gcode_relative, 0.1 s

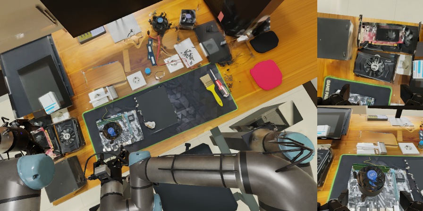R 290 260 137, 71 -9 -70, -8 -100 5, 88. L 436 459 237, 0 0 -100, 99 12 0, 88. Camera 269 46 895, 15 -7 -99, -42 -91 0

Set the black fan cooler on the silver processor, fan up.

T1 G91 G1 X0.4 Y-0.2 Z-0.1
